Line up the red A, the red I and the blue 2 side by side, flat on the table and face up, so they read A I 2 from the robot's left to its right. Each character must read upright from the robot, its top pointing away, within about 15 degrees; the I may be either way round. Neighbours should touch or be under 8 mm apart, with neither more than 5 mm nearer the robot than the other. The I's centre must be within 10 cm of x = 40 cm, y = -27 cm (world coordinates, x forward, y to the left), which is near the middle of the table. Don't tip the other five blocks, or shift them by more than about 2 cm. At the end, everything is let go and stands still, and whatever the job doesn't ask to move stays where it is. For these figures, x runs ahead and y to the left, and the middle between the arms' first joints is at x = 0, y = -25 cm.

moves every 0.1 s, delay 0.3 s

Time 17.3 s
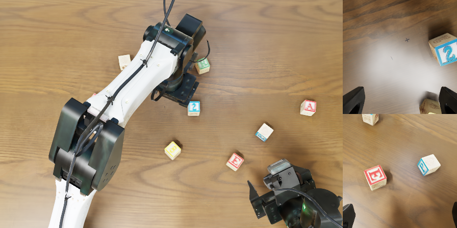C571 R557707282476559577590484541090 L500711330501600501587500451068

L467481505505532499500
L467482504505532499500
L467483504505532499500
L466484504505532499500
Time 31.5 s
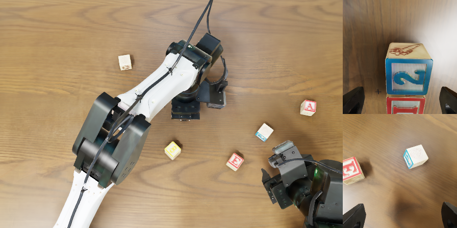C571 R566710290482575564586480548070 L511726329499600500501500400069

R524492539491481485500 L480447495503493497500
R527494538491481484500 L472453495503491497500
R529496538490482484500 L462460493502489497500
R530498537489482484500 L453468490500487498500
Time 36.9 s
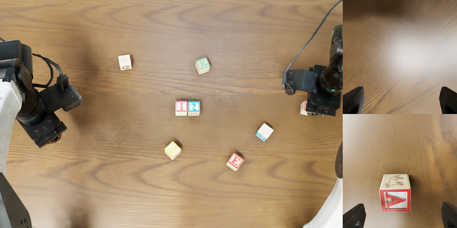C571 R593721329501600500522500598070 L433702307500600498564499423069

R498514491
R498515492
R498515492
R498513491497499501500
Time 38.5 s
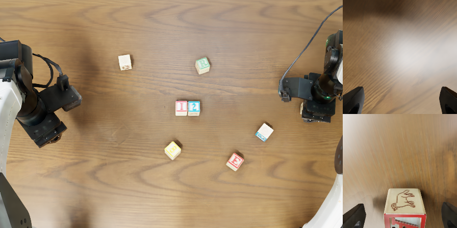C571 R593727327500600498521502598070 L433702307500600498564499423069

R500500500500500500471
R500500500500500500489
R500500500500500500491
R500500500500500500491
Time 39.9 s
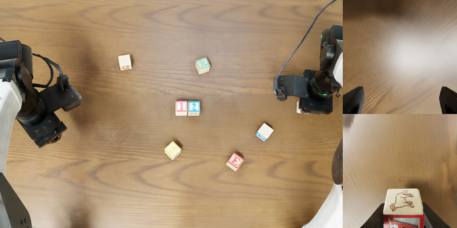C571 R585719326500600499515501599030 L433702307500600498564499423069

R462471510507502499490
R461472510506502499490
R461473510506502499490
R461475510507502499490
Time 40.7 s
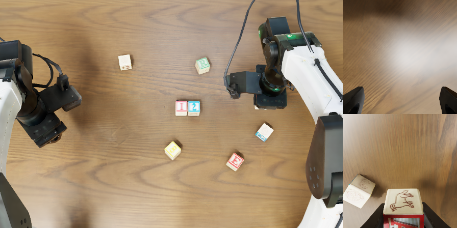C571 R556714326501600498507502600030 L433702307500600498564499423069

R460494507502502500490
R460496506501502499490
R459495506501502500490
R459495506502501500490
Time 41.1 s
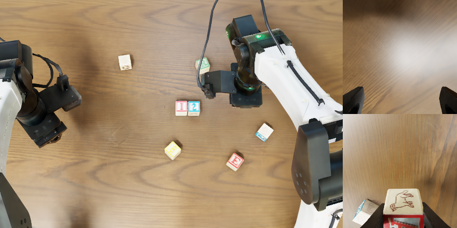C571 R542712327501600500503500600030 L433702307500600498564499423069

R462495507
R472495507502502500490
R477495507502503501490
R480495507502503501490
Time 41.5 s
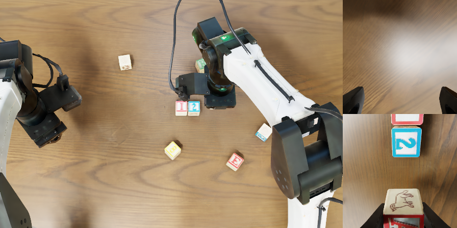C571 R528713327501600498500502600030 L433702307500600498564499423069

R480495506502502501490
R481494505
R484494506
R489493507502502501490
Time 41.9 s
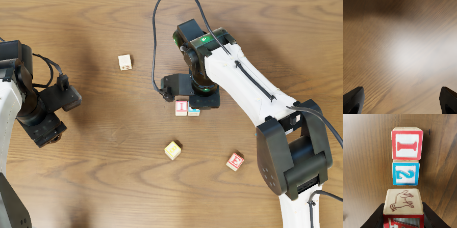C571 R521714327502600498499502600030 L433702307500600498564499423069

R490493506502502501490
R490493506
R488494506
R488494505502501501490
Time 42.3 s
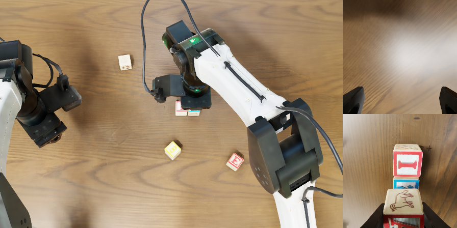C571 R518715327502600497499503600030 L433702307500600498564499423069

R490494505
R493493505
R495492506502502502490
R496492506502502502490
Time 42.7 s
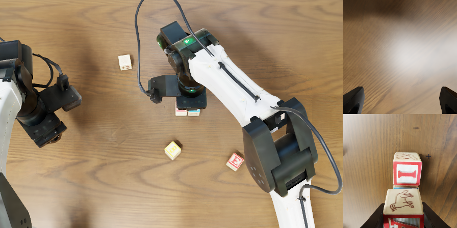C571 R515716327502600497498503600030 L433702307500600498564499423069

R496492506502502501490
R497493505
R498496503
hold
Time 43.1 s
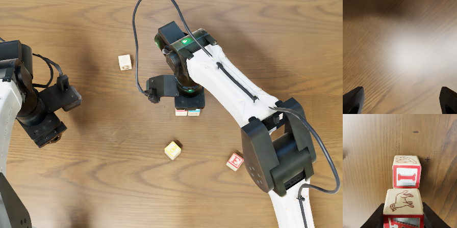C571 R514715328501600498499502600030 L433702307500600498564499423069

hold
hold
hold
hold
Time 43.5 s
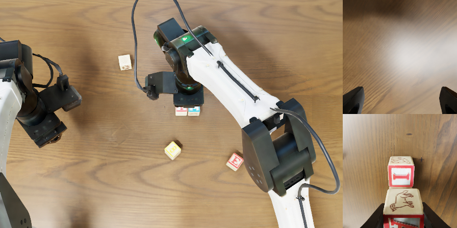C571 R514714328501600499500501600030 L433702307500600498564499423069

hold
R486501501
R472502501
R460504500
R459505498
R472503499
R488512501
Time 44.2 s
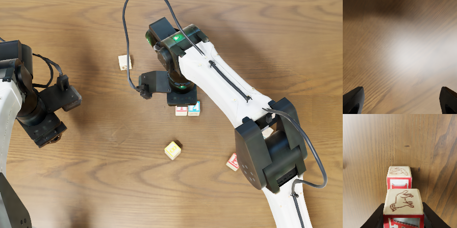C571 R506714329501600499498501600030 L433702307500600498564499423069

R499518502
R503522501
R507523496
R509522496497501498490
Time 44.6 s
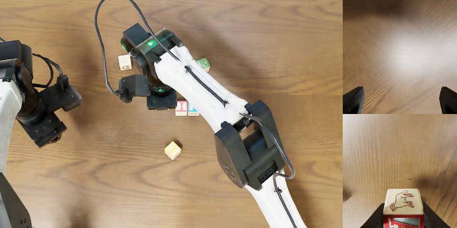C571 R498716329500600501498499600030 L433702307500600498564499423069

R509520497
R509519497
R509516496
R510515495
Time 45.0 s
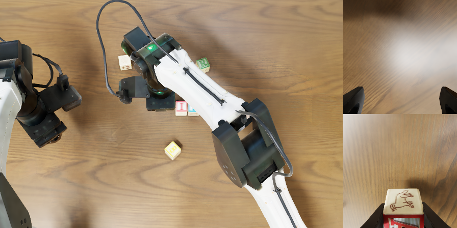C571 R498721329500600501499499600030 L433702307500600498564499423069

R511514496
R511512496
R511509498
R512508499
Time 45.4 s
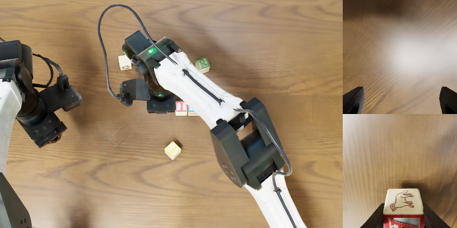C571 R498724328500600500499500600030 L433702307500600498564499423069

R512507499
R512506499
R510504500
R509502500
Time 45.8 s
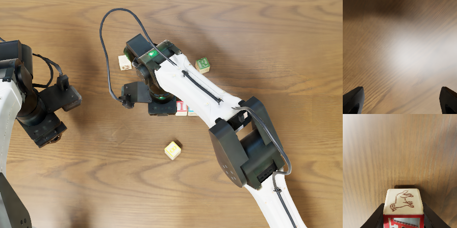C571 R499726328501600499499501600030 L433702307500600498564499423069

R508501500
R508501500
R508501500
R507500500
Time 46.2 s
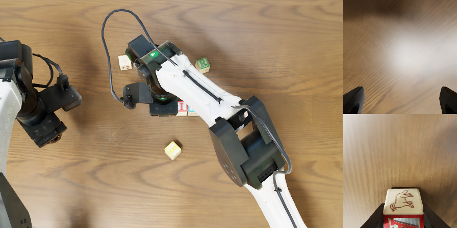C571 R500726328501600499499501600030 L433702307500600498564499423069

R504497500
R504497500
R503498500
R502498500
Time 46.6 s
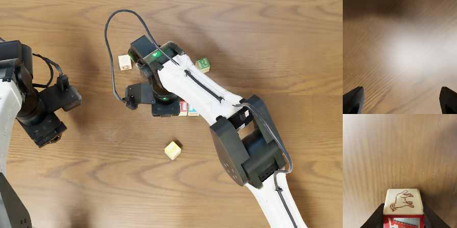C571 R501727328501600498499502600030 L433702307500600498564499423069

R501498501
R500498501
R500498501
R500498501
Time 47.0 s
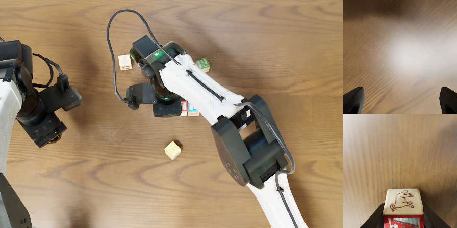C571 R502727328501600498499503600030 L433702307500600498564499423069

R500498501
R499498501
R499498501
R499498501
R499498501
R499497501501500501540
R499496501501500501540
R498488502503500502524
R496480504504500503500
R495468506507500505500
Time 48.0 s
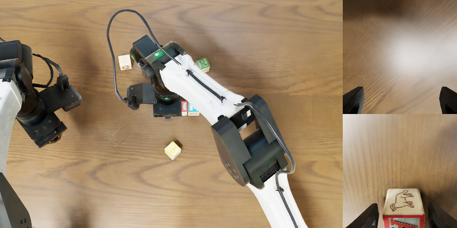C571 R502727328501600498499502600068 L433702307500600498564499423069

R493459508509500506500
R496454505506500504500
R499454502
R503456500500500501500
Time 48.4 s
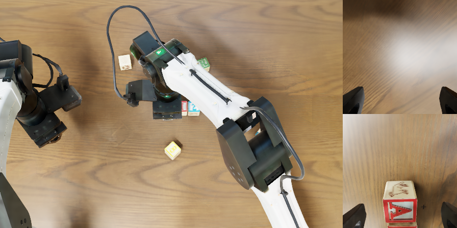C571 R501719329497600503499497600069 L433702307500600498564499423069

R507455500500500501500
R514461497501500501500
R516469497502499501500
R517478494
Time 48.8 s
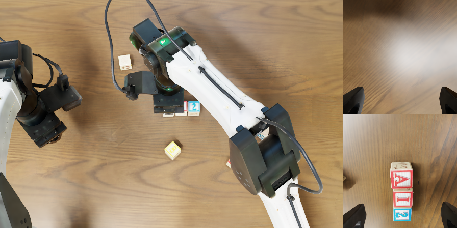C571 R503707327499600501500499600069 L433702307500600498564499423069

R517491490499499499500
R516501490497499498500
R513504491497499498500
R511504493
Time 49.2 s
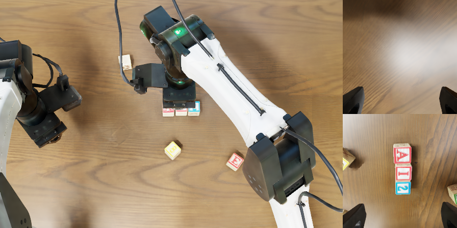C571 R509697325498600503500497600069 L433702307500600498564499423069

R509501494
R506499496
R505500498500499500500
R506502497499499499500
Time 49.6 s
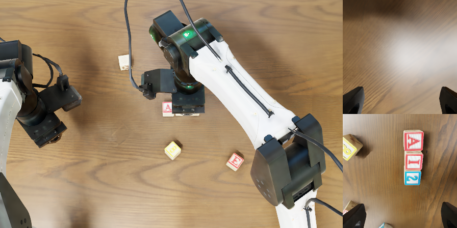C571 R513699322500600499500501600070 L433702307500600498564499423069

R507504497
R505503498
R502501499
hold
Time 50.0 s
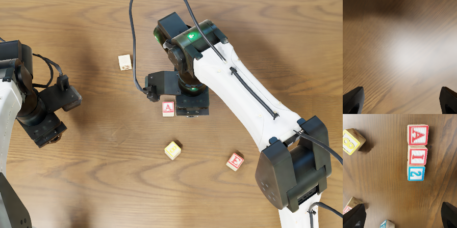C571 R515699321501600498499502600070 L433702307500600498564499423069

hold
hold
hold
hold
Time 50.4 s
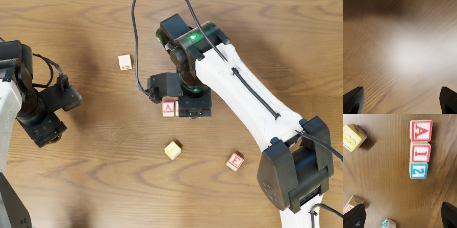C571 R516699321501600499499501600070 L433702307500600498564499423069

hold
hold
hold
hold
hold
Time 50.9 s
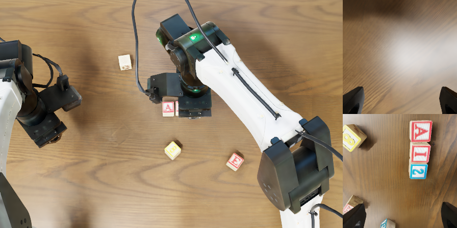C571 R516699321501600499499501600070 L433702307500600498564499423069

hold
hold
hold
hold
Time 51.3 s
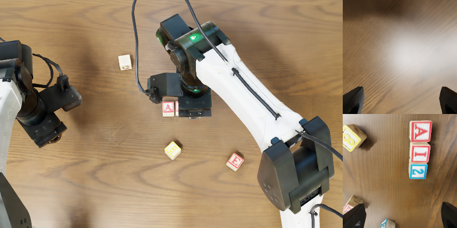C571 R516699321501600499499501600070 L433702307500600498564499423069

done
